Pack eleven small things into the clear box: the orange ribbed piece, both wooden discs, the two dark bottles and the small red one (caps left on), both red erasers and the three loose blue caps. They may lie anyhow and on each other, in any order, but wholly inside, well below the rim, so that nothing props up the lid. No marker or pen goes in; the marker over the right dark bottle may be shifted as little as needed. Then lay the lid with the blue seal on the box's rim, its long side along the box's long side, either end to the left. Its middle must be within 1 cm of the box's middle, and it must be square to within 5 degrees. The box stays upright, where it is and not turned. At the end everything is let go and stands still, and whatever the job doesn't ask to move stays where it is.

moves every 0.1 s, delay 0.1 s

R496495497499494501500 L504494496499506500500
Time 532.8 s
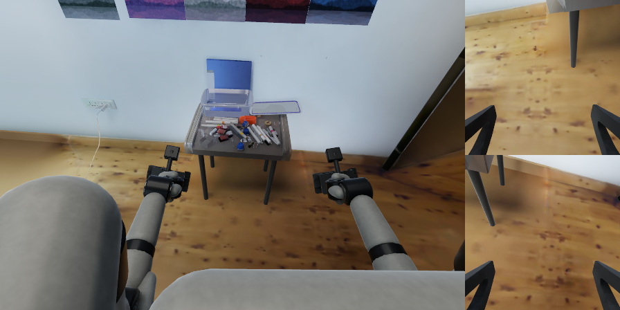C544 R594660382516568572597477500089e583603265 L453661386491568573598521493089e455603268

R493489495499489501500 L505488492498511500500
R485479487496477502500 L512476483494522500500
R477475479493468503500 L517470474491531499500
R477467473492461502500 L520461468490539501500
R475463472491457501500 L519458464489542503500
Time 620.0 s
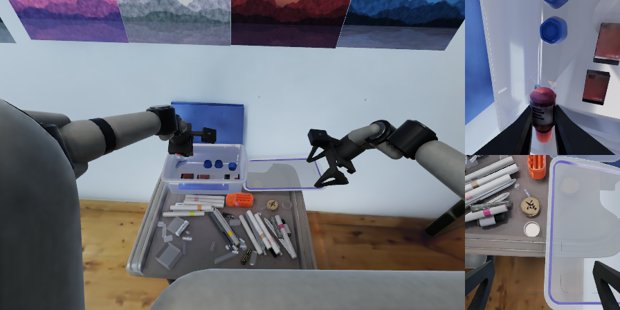C545 R558627354445583500499500600089e614573268 L464647387506596527505527404020e442556296

L505532501
L505523501
L504516501
L502508501
L501503501
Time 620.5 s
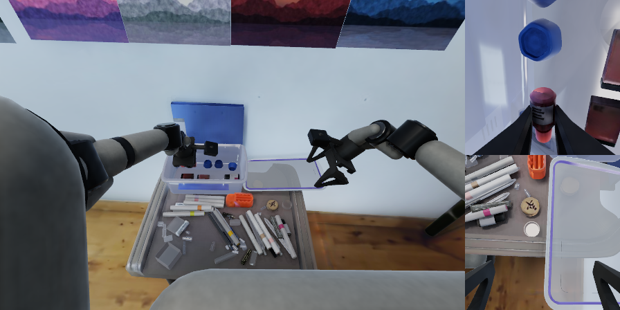C545 R558627354445583500499500600089e614573268 L465655387506596527505526404020e447562298

L501501500
hold
hold
R497502499501496497463 L500501500500500501519
R494503498501493495463 L500501500500500501519
R487505495501486489477 L500494499500500500516
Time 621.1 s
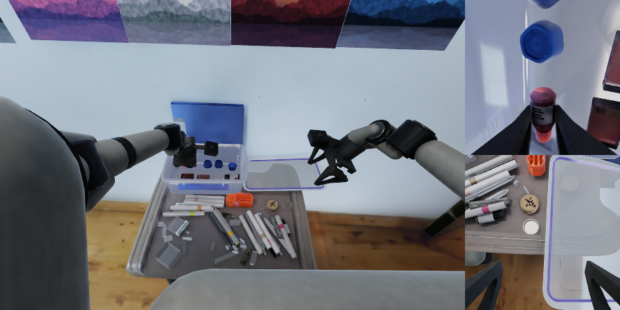C545 R558628354448585499496499600054e613573270 L465655387506596527505527404035e446561298

R483507495502481484500 L500487498
R477509495505475481500 L498471497
R475510497507472478500 L494460495
R473515495510471478500e485488525 L490451493499497500500
R472516496512470479500e485487523 L487448490498496499500
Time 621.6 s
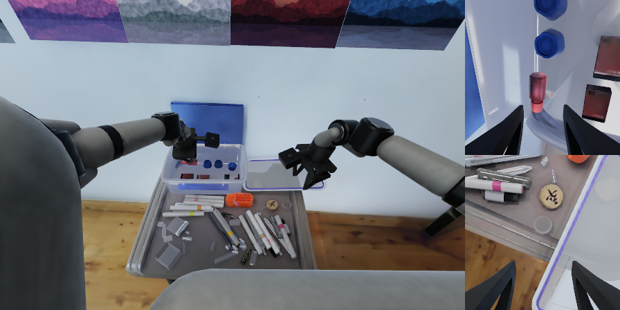C545 R546636349489599493448501586050e606571279 L466637385507596528506527404037e437552293

R477517500515472481500 L474457478495490494500
R478519502515475484500 L463467468493484489500
R480520499513479489500 L450481459492478486500
R482521497511482491500 L447489457493476483500
R489515500508488494500e492500506 L451494460495479484500
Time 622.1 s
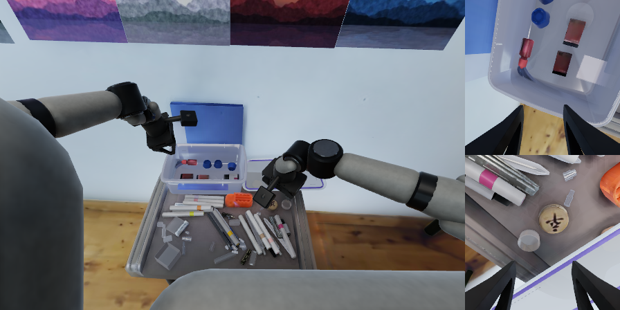C545 R537637348513598516421500561050e599561284 L449613370524594522539511409037e422529281

R491512499505492497500e494498506 L456497462496482485500
R496503503504496499500 L467496470498486487500
R499500504 L472496476499488490500
R500500501 L482497483500492493500
L489498489500495496500
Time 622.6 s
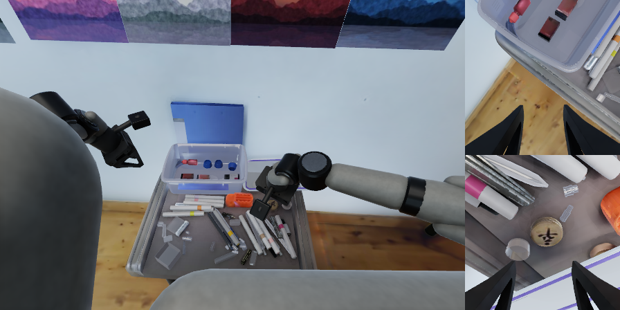C545 R536648348513597520417499556050e599570286 L435620357536590527559500419037e416533267

L496500494500498498500
L500501497
L502502498
L502502498
L502502498
L501502498
L501501499
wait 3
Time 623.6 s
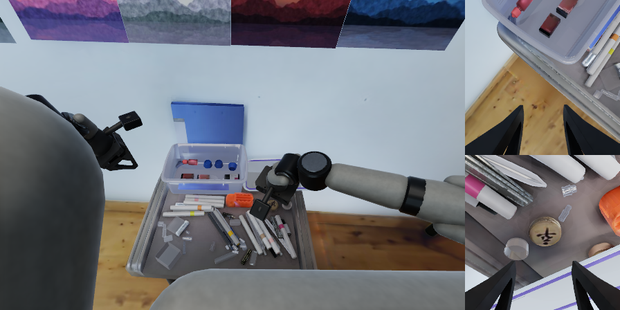C545 R535648348513597521417499555050e599570286 L434620356537589528560500420037e415531265

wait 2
R499507500
R498514499
R498520498
R497523496
R498522496
R498518497
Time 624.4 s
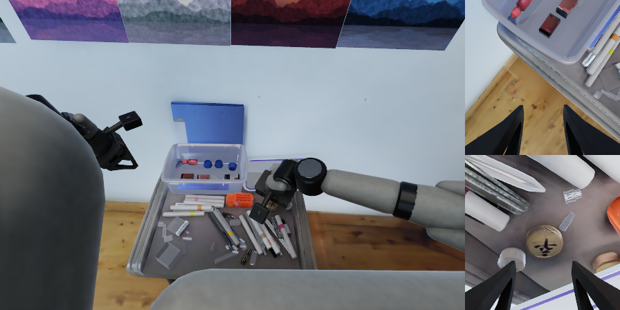C545 R536655349514597522417499556050e597573286 L434620356537589528560500420037e415531265

R497513498
R497510497
R498507497
R498505497
R499504498
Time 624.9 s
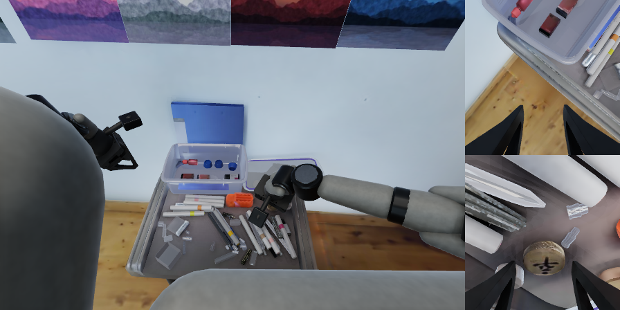C545 R536658349513597522417499556050e596575286 L434620356537589528560500420037e415531265

R499503498
R499503498
R499503498
R499503498
R500502499
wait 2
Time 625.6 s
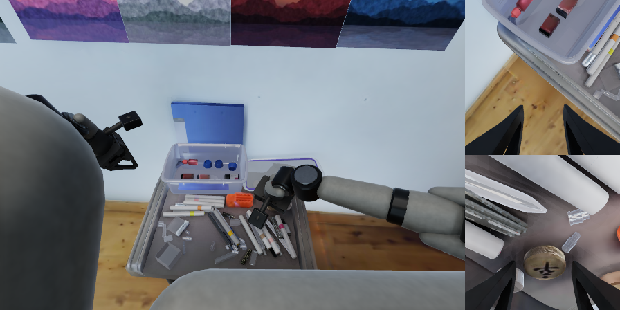C545 R535658348513597521417499556050e596575286 L434620356537589528560500420037e415531265

R500501500500500500460
R500501500500500500460
R500501500500500500464
R500501500500500500466
R500501500500500500466
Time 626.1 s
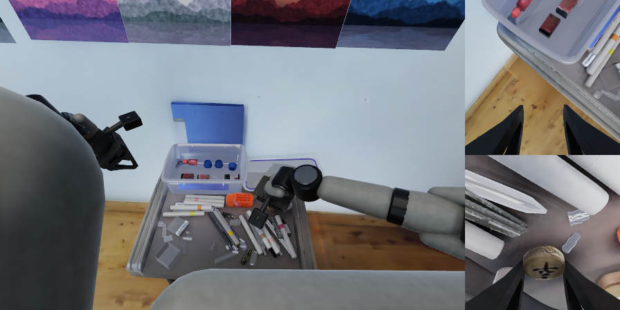C545 R535658348513597521417499556034e595575286 L434620356537589528560500420037e415531265

R500501500500500499466
hold
hold
hold
hold
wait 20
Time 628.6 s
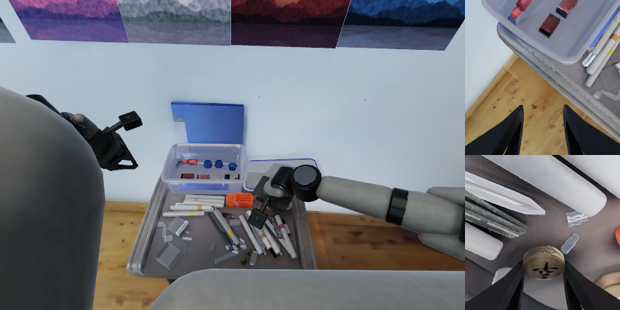C545 R535658348514597521417500555034e596574286 L434620356537589528560500420037e415531265

R500493500
R500485500
R496468502498504502490
R496453507497509503490
R488449514495522508490
R481449521492533511490
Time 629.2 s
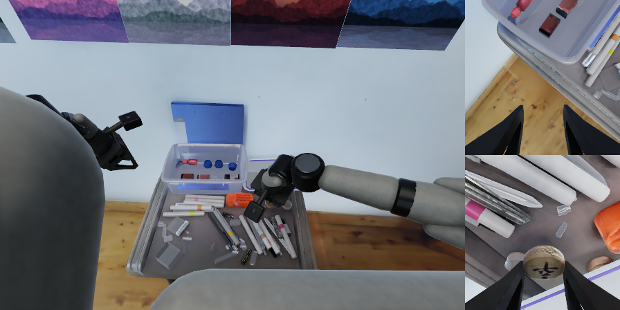C545 R532642348511599509431501572034e593571289 L434620356537589528560500420037e415531265

R468458524491536514490e476496523
R455464526493535517490e467495527
R448473535497531515490
R440482539498527514490
R436493536498524514490
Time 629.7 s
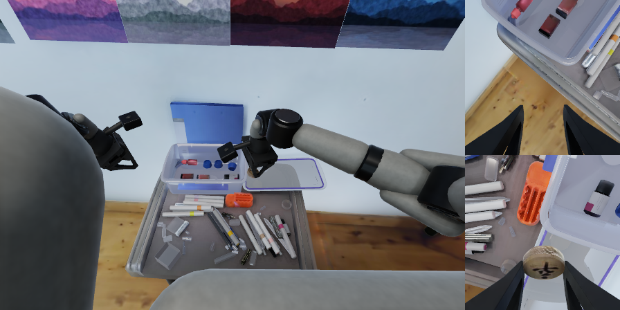C545 R510630363489599497481501598034e576571298 L434620356537589528560500420037e415531265

R437497537500522513490e437497518
R450516527501516510490e447498511
R464529519501510507490
R477534512502505504490
R489542503
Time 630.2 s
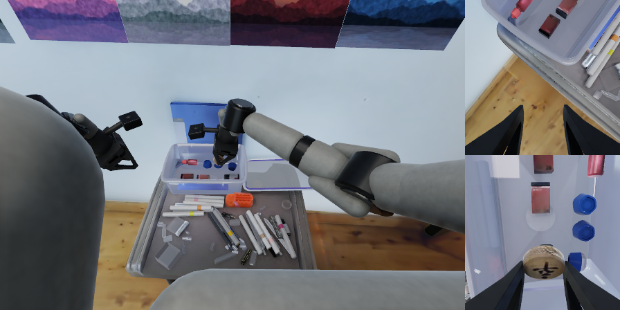C545 R491642373478597501502499600034e553573303 L434620356537589528561500420037e415531265

R493536501
R496528504
R495517504
R492510503
R496505504
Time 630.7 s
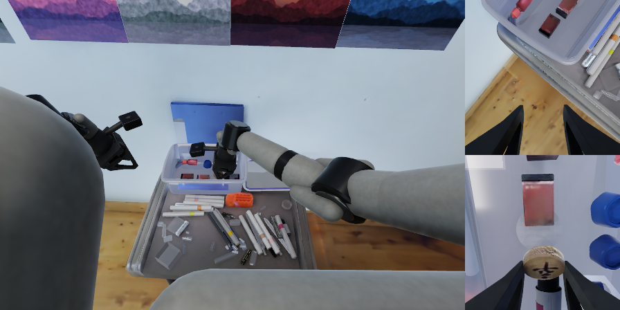C545 R491654373478598501502500600034e546575302 L434620356537589528560500420037e415531265

R498500504
R499499504
R500500504
R500500503
R500499504
R501501503
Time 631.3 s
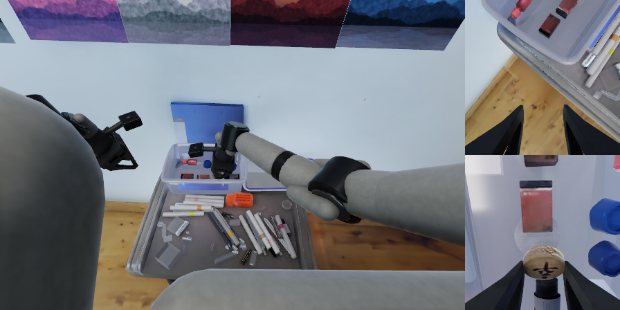C545 R490654374478598501502499600034e545575302 L434620356537589528560500420037e415531265

R500500502
hold
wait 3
R499501500500501501515
R500501500500501500515
R500502500500500500513
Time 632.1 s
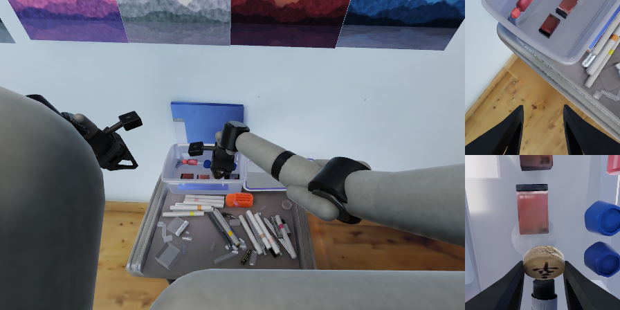C545 R490653374477597502503498600045e545575302 L434620356537589528560500420037e415531265

hold
hold
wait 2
R501493500
R502485500
R504469498
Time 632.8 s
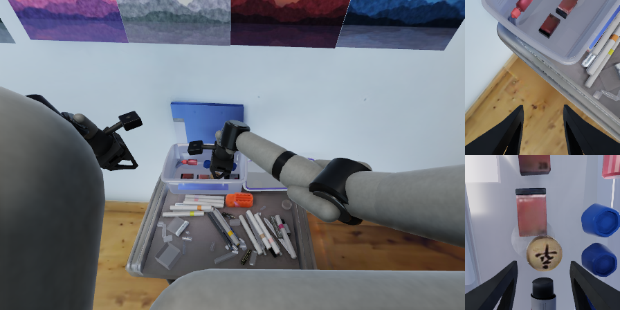C545 R489651375475597503503498600047e549575302 L434620356537589528560500420037e415531265

R507457498
R519452492500499499500
R530455482500497499500
R549479467499496498500
R561499458498495498500
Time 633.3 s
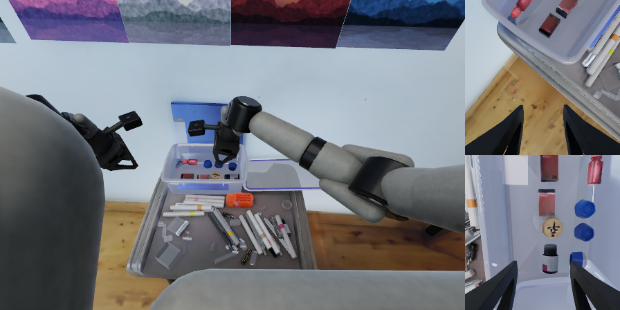C545 R497627368473596504498495600047e568573299 L434620356537589528561500420037e415531265

R566514451497495498500
R563518448496494498500e568495466
R559525450497493498500e561492463
R555527455499491499500
R548533459499492499500
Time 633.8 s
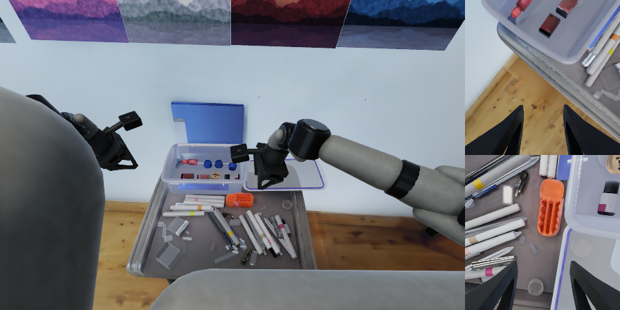C545 R528636342475597498483498599047e600572284 L434620356537589528560500420037e415531265

R543536463498493499500
R534528473499494500500
R526522477499495500500
R518516484499496500500
R512511489
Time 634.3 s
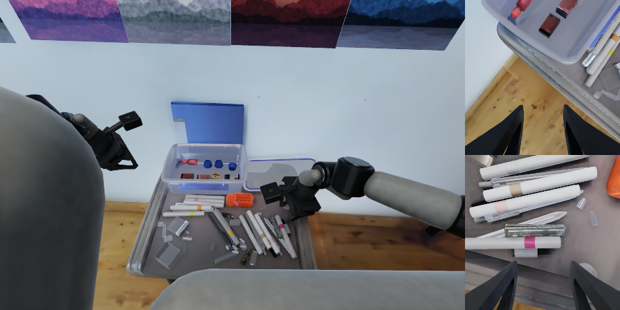C545 R541647331476597494475500597047e611570272 L434620356537589528560500420037e415531265

R506505496
R502502498
hold
hold
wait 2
R499508499500499500517
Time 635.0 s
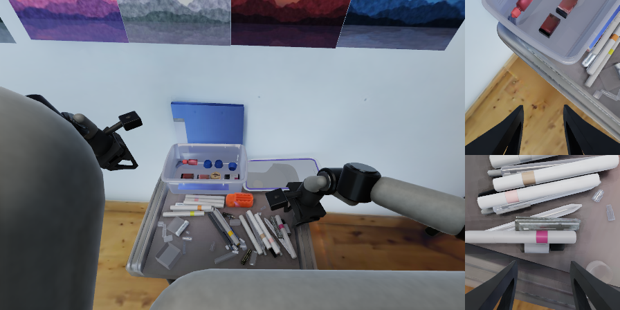C545 R542648329475597494474500597051e612570271 L434620356537589528560500420037e415531265

R499515498500498500517
R500520498500499500509
R499522499
R495518498
R493515497
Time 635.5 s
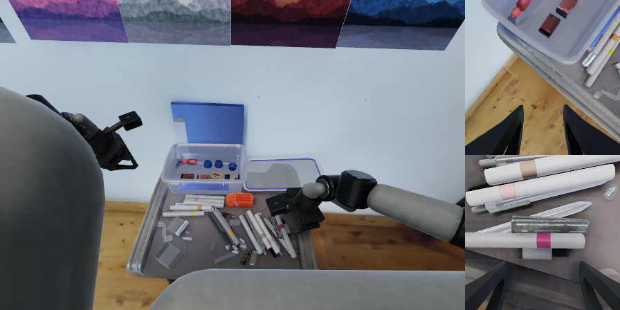C545 R542655330475597494474499596063e611573270 L434620356537589528560500420037e415531265

R496513498
R497513497
R499510496
R501507496
R501505496
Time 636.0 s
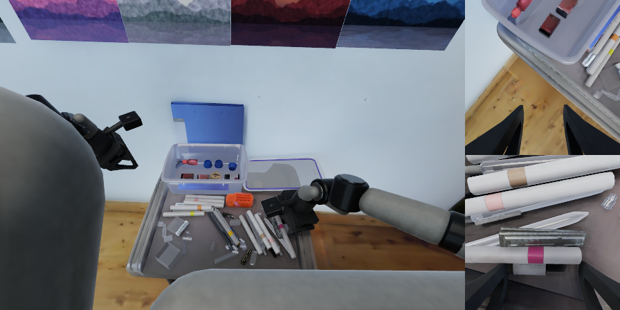C545 R541657330474597495474498596063e609575271 L434620356537589528560500420037e415531265

R500505496
R500505497
R501504498
R501503498
R500502498
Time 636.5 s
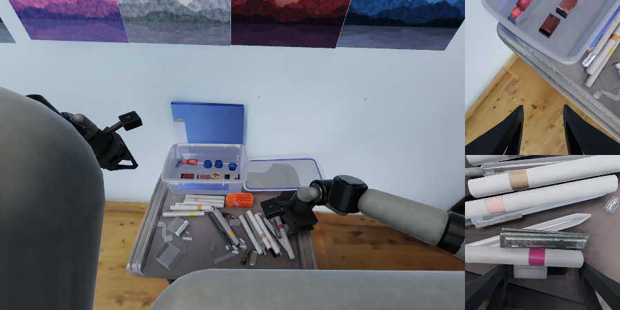C545 R540658330474597495473498596063e609575271 L434620356537589528560500420037e415531265

R501502498
R501502499
R501502499500500499460
R501502499500500500460
R500500500500500500460
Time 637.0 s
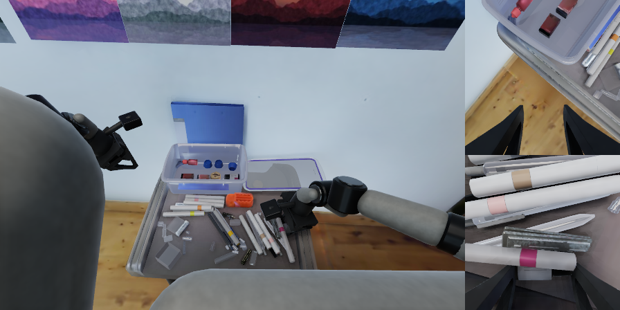C545 R540658329475597494473498596048e609575271 L434620356537589528560500420037e415531265

R500500501500500500460
R500500501500500500460
R500500501500500500460
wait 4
R504496502
R509491503
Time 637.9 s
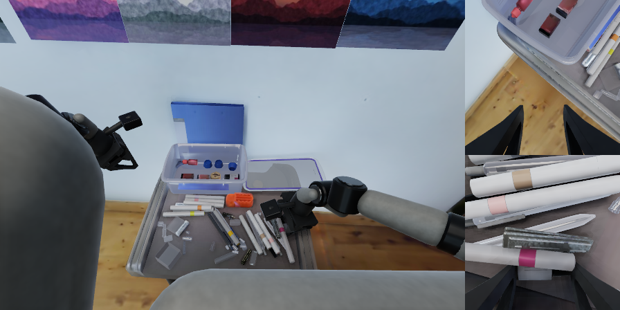C545 R541658329475597494473499596048e610573271 L434620356537589528561500420037e415531265

R514482502
R517474505
R502464518501503499490
R483457526501506499490
R461455535501507501490
